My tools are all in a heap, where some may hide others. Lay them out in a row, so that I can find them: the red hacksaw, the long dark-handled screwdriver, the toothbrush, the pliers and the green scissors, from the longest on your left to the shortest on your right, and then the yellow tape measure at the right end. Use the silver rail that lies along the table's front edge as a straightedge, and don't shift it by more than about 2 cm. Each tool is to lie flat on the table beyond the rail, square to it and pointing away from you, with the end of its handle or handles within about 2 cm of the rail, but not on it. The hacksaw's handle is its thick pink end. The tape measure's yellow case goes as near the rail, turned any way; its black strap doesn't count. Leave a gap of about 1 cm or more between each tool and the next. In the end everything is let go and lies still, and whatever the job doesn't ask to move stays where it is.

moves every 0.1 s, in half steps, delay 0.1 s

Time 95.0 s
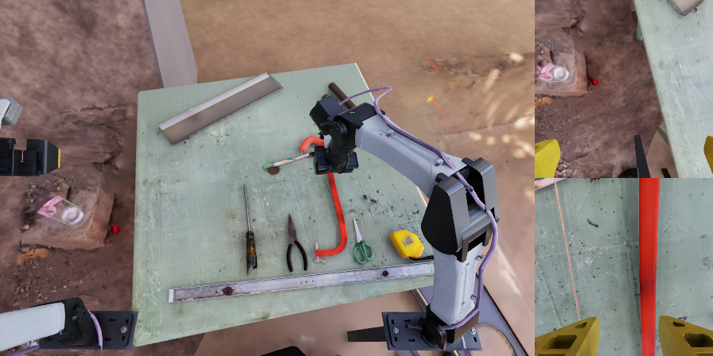C561 R540677351503599514600496509037 L382624329499588547600501500094

R513504523494496503500
R510504517494496503500
R507504511494496503500
R508504513494496503500
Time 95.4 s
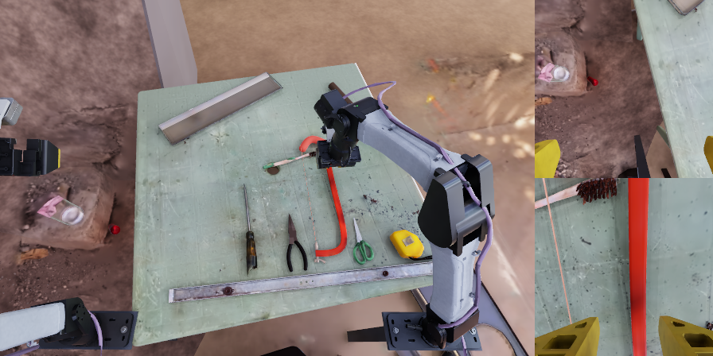C561 R542676355503599514599496510037 L382624329499588547600501500094

R508504515495498505500
R508504517495498505500
R505504511495498505500
R501504506496498502500
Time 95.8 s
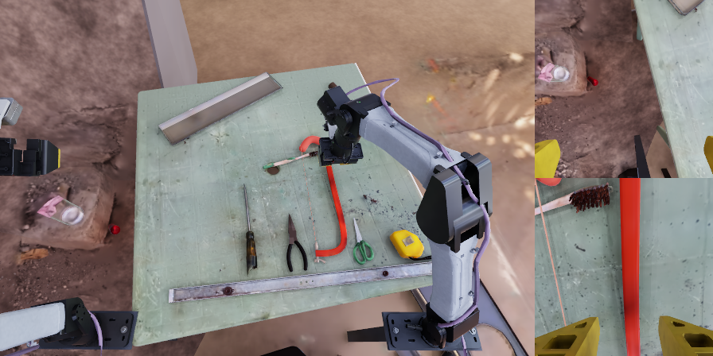C561 R543676358503599514599496510037 L382624329499588547600501500094

R498506500496496502500
R498506500496496502500
R498506500494496503500
R498506498494498503500
